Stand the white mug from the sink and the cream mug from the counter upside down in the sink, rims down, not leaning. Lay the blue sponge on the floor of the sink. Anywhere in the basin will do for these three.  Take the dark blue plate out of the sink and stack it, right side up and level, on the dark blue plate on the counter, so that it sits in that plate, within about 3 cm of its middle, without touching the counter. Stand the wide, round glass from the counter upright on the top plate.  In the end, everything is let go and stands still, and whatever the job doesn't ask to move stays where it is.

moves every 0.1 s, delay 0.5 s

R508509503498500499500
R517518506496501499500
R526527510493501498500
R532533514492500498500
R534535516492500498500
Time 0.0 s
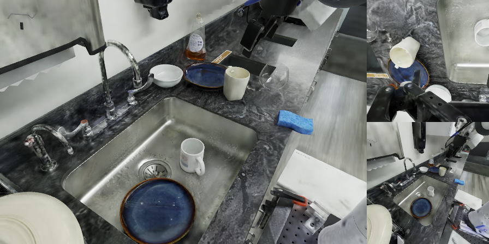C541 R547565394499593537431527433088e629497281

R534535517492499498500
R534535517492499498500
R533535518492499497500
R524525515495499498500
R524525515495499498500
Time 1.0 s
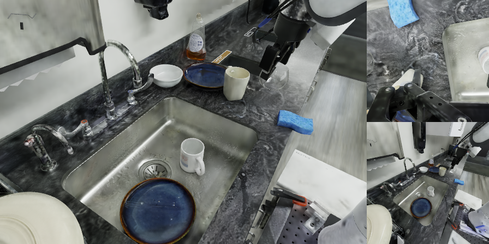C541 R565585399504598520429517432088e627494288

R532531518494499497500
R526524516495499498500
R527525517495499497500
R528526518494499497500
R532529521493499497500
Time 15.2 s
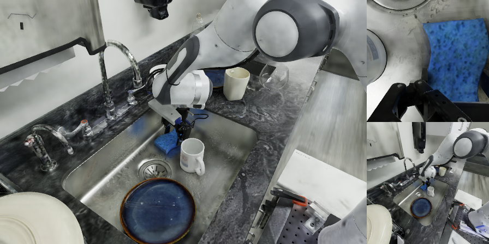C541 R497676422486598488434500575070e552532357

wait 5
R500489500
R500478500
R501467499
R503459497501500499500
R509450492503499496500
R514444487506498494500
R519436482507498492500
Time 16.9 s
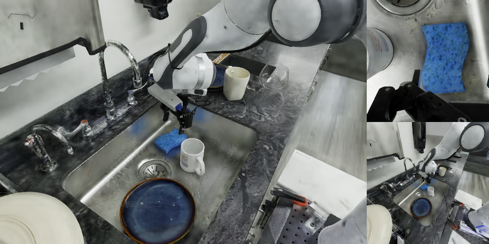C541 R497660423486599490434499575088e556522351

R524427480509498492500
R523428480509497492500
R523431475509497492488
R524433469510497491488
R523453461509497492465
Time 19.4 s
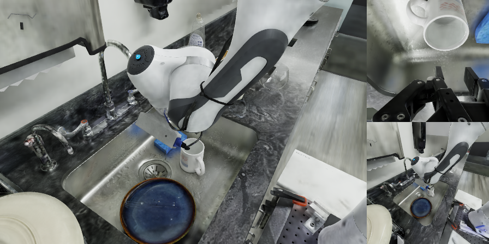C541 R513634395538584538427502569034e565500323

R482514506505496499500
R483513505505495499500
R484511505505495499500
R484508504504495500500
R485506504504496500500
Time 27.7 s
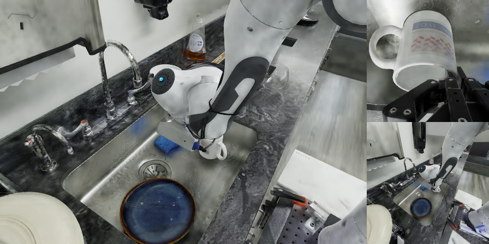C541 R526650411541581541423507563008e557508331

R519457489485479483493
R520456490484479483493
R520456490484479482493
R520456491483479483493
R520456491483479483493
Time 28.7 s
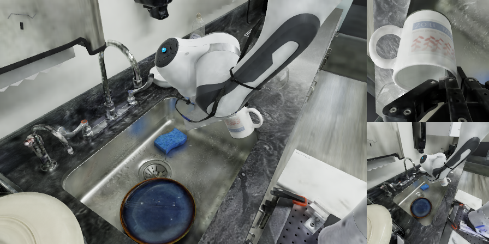C541 R539625404553576538416553512008e576495325

R520456491482481483493
R520456491481481483493
R520456491481481483493
R520456491481481483493
R520457490481481484493
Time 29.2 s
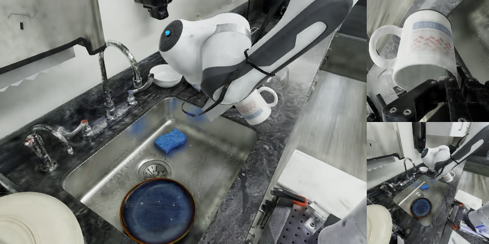C541 R546612401558573537428567481008e586492322

R521459491480481484493
R523462492480482484493
R526467494480482484493
R529472495480482484493
R533478497480482484493
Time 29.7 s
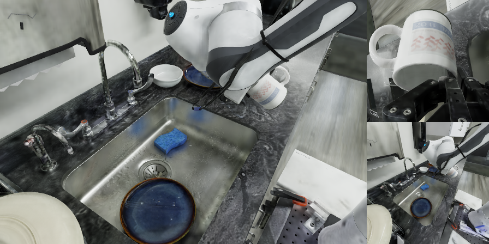C541 R552600398564569535449571453008e594490318

R537483500479483484493
R539486501479484484493
R541488502479484484493
R540488502478484484493
R540488502478484484493
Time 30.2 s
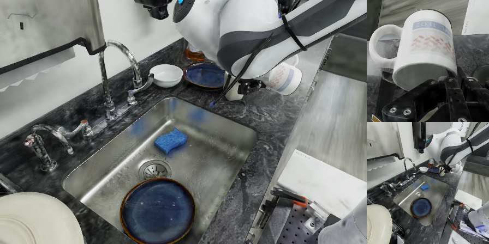C541 R561591396568565534474565428008e602489316

R540488502478485485493
R540487502478485485493
R539488503478486485493
R537488503478486485493
R530492505478486485493
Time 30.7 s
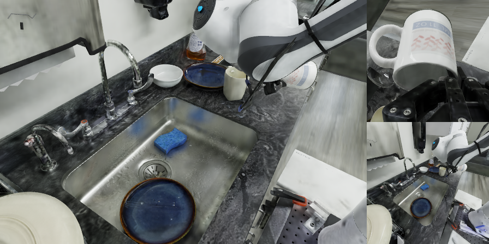C541 R575590397573560532500547412008e609489315

R524496507477486485493
R513501510477487485493
R504506513477487485493
R494513517477488485493
R486519521477488484493
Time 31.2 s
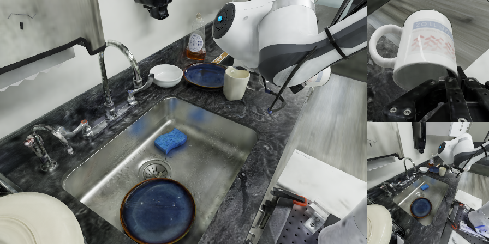C541 R588590397578555531523521405008e614489313

R480521525477488484493
R476522527477488483493
R474523528477489484493
R473523526476490484493
R473524525476492484493
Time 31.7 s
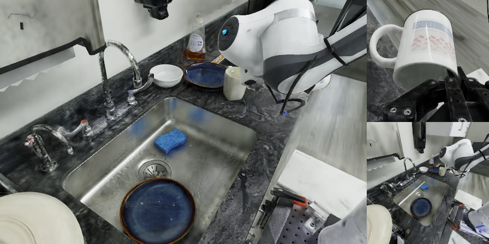C541 R593595398581552529540490409008e611489315

R473525523475493484493
R472527522475493485493
R472528522475493485493
R474528519478495487493
R478527516482497490493
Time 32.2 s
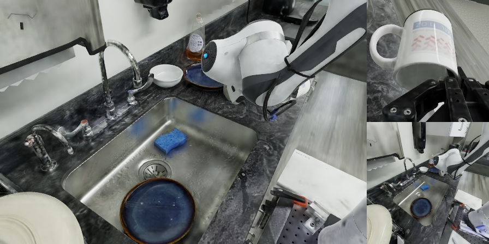C541 R589605405584545530550459424008e592491323

R482523512486499493493
R487520509490501496493
R490516506493502498493
R492514504495503499493
R492512503495503500493
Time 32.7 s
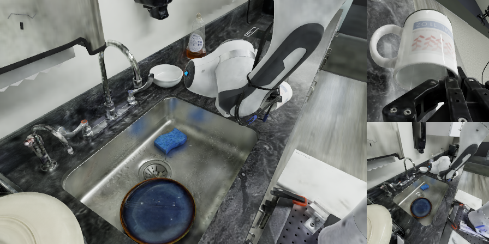C541 R583615412587539529548432444008e574498330

R492511502496503500493
R492511501496503500493
R492512501496504500493
R492510501497504501493
R493508501497504501493
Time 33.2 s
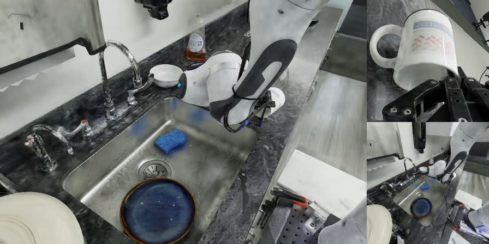C541 R581621414589536529546426451008e565503333

R493505501497503501493
R493505500497503501493
R493505500497503501493
R493505500497503501493
R494505500497503500493
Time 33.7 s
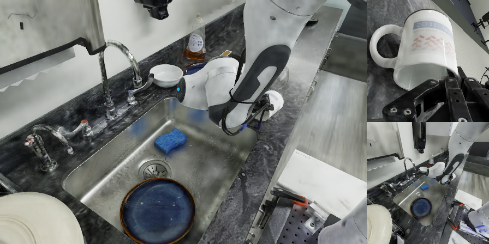C541 R580624414589536529546425452008e563505334

R496504500497502500493
R497504500497501499493
R499504500
R500504499
R501504499
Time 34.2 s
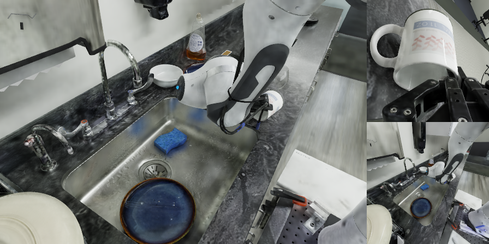C541 R580625414589537528546426451008e563506335

R501504499
R501504499
R501504499
R501504499
R501504499
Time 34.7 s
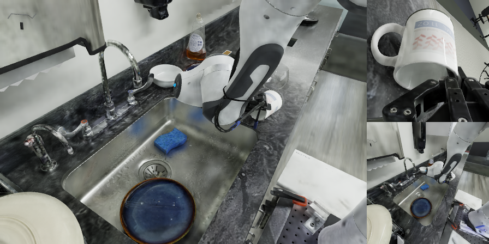C541 R578625414589537526545425451008e562506336

R501504499
R501504499499500500525
R501504499499500500525
R501504499499500500523
R501501501500500501514
R500498501501500502506
R500497501
R500496500
R501496499
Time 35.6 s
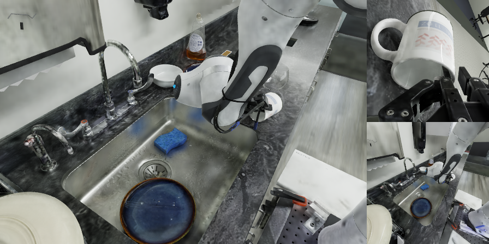C541 R579626414590536525544424453022e561507336

R501496499
R501497498
R502498498
R502499497
R496498490
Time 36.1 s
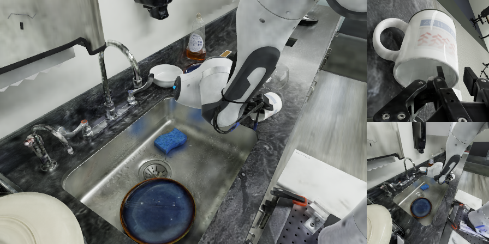C541 R578627415590537525544424453033e561508336

R488496484
R480490481500500502500
R475483479500501503500
R478468487500503509500
R482455497499505514500
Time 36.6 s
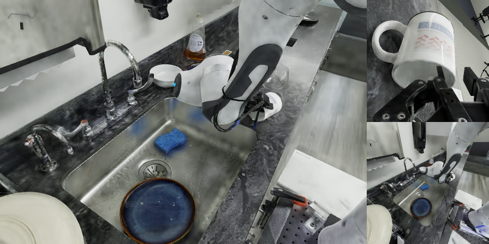C541 R578626415589538525545424452033e562507336

R486445505497507518500
R489439509495509521500
R490437512494510523500
R489438513493510523500
R490442514493510522500
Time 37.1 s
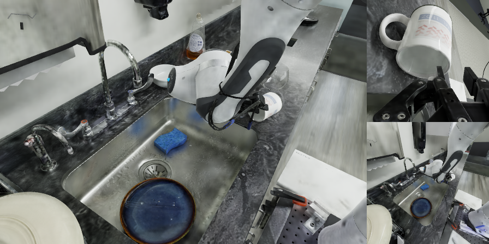C541 R572624411587542525549427453033e564504333

R490447516493509521500
R496459522492509520520
R501469529491510519520
R508483536491510518537
R512493542491510518528
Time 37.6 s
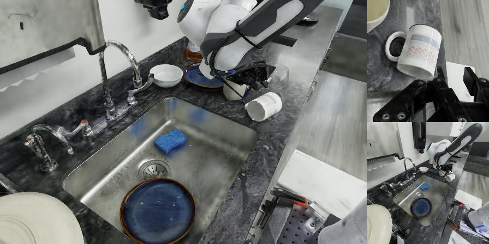C541 R566602415571569514564444448033e584494328

R508501535493507512520
R509513533493507512527
R508522531492507513519
R510535525490508515516
R514542521490509516510
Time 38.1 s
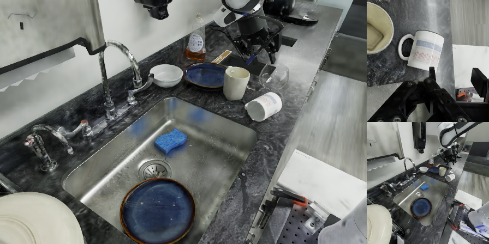C541 R568588424548587500571460442056e594491326

R511535515492506511500
R510537510492506511500
R506537505492505510500
R506537503493505510500
R505530503494503507500
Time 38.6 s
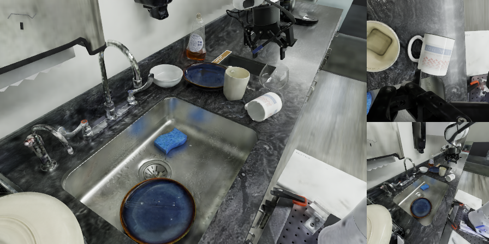C541 R574592432527595487571471436087e593493332

R505528502495502506500
R503525502495502505500
R502524502495501505500
R502522502496501505500
R502521502496500504500
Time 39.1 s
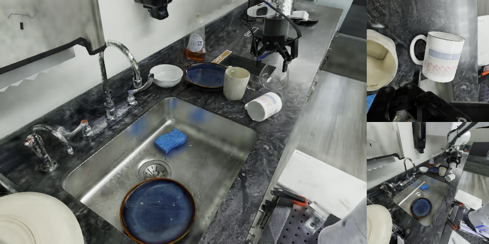C541 R579603434510597477569477431088e592495338

R502519502497500503500
R501518501497500503500
R501518501497500503500
R500518501497500503500
R500515502497499502500
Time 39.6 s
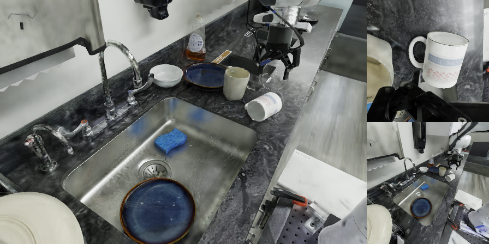C541 R582609433501596472567479429088e591497342

R499513502
R497511502
R496509502
R496509503
R496509503
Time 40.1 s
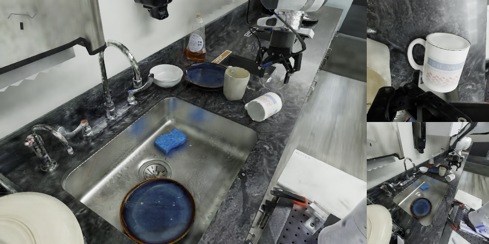C541 R583613433497595470566480428088e591498344

R497508503
R498506504
R499502504
R500500503
R501498502
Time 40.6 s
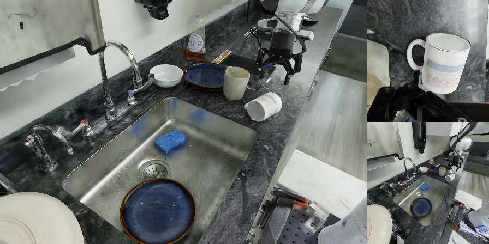C541 R583614433496595469566480428088e591498344

R501497500
R500497498
R500498497
R499498496
R499498496
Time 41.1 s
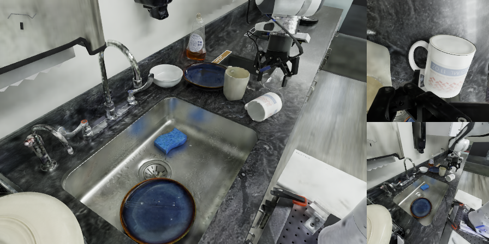C541 R583616433497595468567479429088e589500346

R499498497
R500498497
R500498497
R500498498
R500498498
R500498499
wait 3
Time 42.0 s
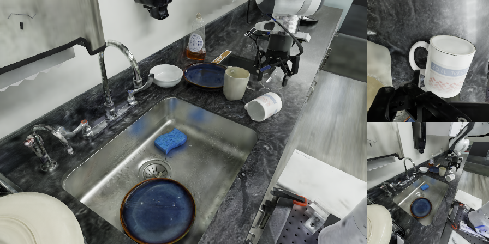C541 R583616434497595468567479429088e589500347

hold
hold
hold
R502512496500503500500
R502522492500506500500
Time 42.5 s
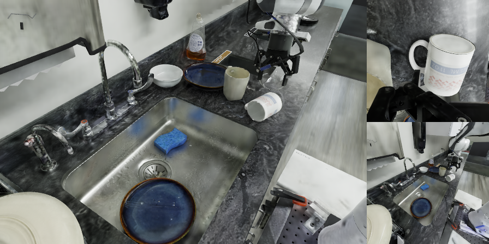C541 R583615434496595468567479429088e589500346

R503533489500509500500
R504540490501511499500
R504539493502509499500
R503536497502507498500
R502532500503505498500
R502530502503504498500
R502528502503503498500
R503527503502502499500
R502521504
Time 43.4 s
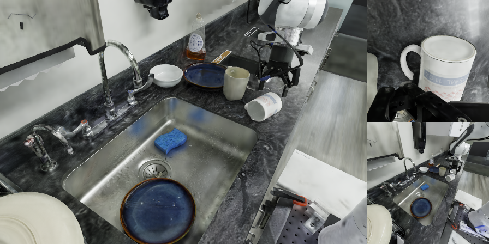C541 R584624428493594467562478425088e589500347

R502516505
R502512506
R501509506
R501507505
R501505503
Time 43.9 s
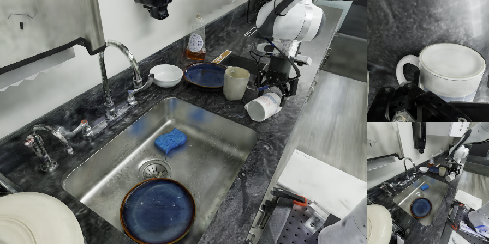C541 R584632427492594467559478423088e588501349

R501503501501500500460
R500501500500500500460
R500500499500500500460
R500501496499499499460
R499500497499499499460
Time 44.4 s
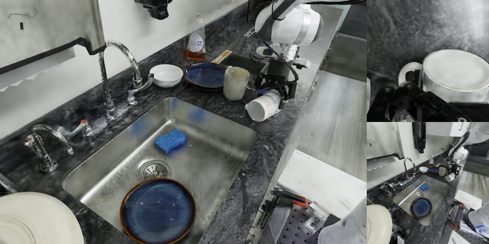C541 R585635428492595469558479422088e587502351

R499500497499499499460
R499500497
R499500497
R499500497
R499500497
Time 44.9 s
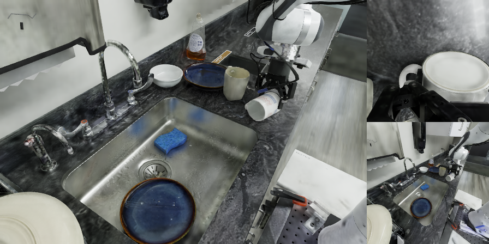C541 R585635429492595470558480421081e588502350

R499489496
R500478496
R503466489503499495490
R506454482507498491490
R508443472512499487490
R507437465516500485490
R497443460518500484490
R488451459520500484490
R474465462520500485490
R465476467520500485490
R469485476516501489490
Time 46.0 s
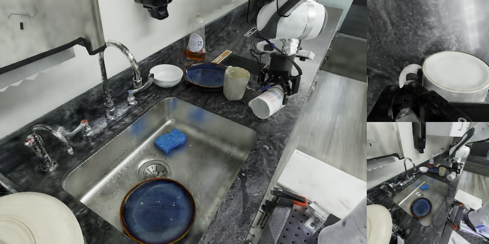C541 R588627426504597475559477422081e591498343

R468490482516501489490
R468491486516501488490
R472491490515501489490
R468490489516501488490
R467489489516501486490
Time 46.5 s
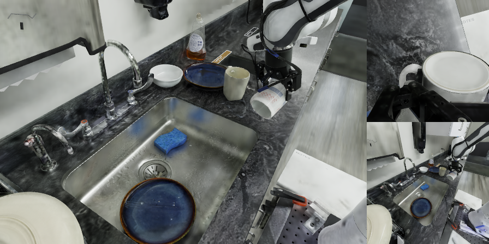C541 R580615414526596494557480420081e603490323

R472489491515502486490
R469494493516501485490
R467498497518501483490
R475497503515502485490
R474505508517502484490
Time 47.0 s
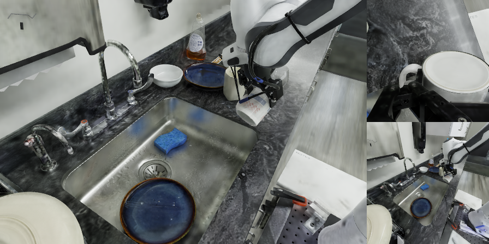C541 R568615407537593508556485419081e602489319

R473512513518502483490
R479509515516502485490
R478516516517501485490
R478520519518501484490
R481517520518501485490
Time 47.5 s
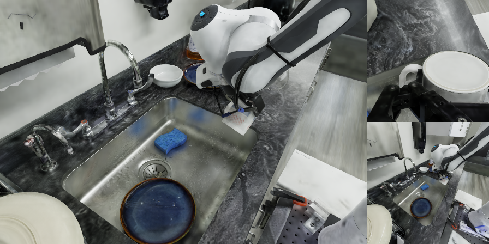C541 R555617400552582523556488418081e592491321

R478521520519500484490
R476524521520500484490
R477520521519500485490
R475522521519499484490
R475520521520499485490
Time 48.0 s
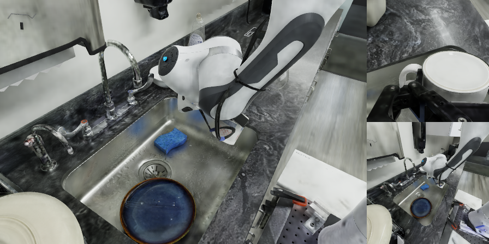C541 R548627400564569533555490417081e576497328

R475517521520499486490
R480508519517499489490
R481504519516499490490
R483499519515499491490
R484495519515499492490
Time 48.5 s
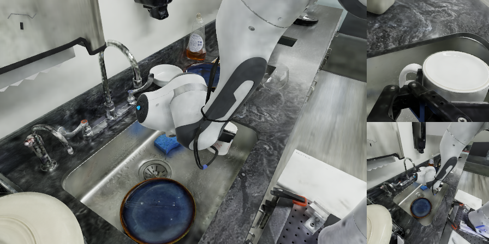C541 R542641401574553542554491416081e557510335

R485493518514499493490
R486492517514499494490
R488490516513498494490
R488489516513498494490
R489488516513498494490
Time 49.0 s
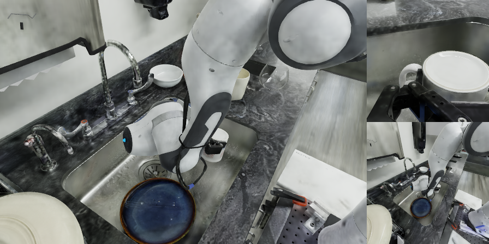C541 R538650402578541547554492416081e544524337

R488488515513498494490
R490485515512498496490
R491483514512498497490
R492480514511499497490
R493478514511499497490
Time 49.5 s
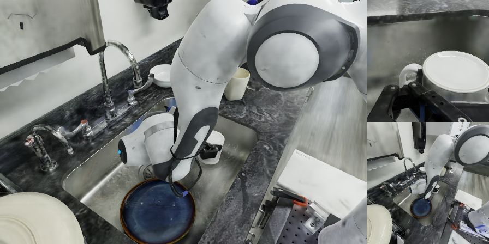C541 R535655403580534549554493416081e539532337

R493478514510499498490
R493479513510498498490
R494482510508498498490
R496488506505499499490
R499494502503500499490
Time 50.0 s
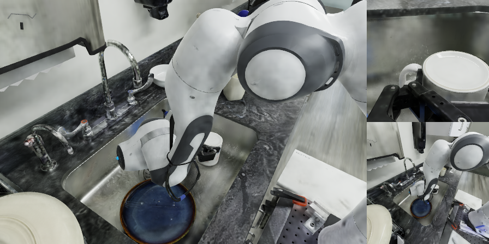C541 R534657404581531550554494416081e537536337

hold
hold
R501502501
hold
hold
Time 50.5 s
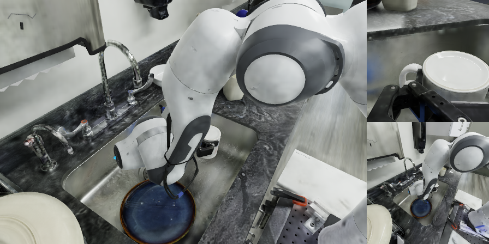C541 R532652407581525553555500417081e536537336

hold
hold
hold
R500507500
R501514499
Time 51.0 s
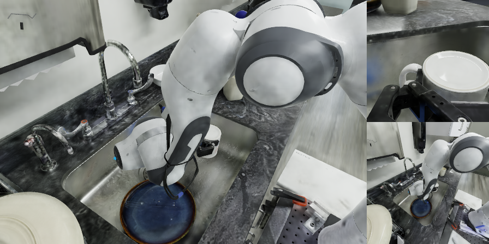C541 R532652407581524553555500416081e536537336

R501518499
R500520499
R499516500
R498511500
R498507500
R498505499
R499504499499500502514
R500504499499500502508
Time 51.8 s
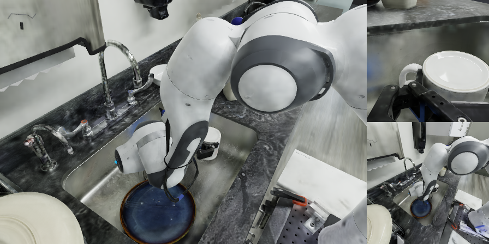C541 R533655407581523554555499417081e535540336

R500504499499500502508
R500504499
R501504499
R501504499
R501503499
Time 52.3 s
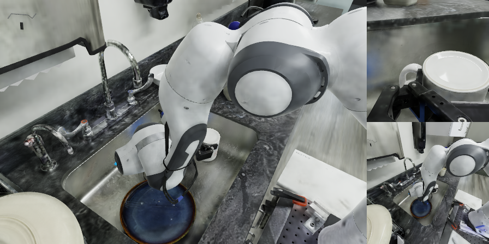C541 R532656408581523554555500417083e534542336

R502502498
R502501498
R502500498
R502499498
R498488496
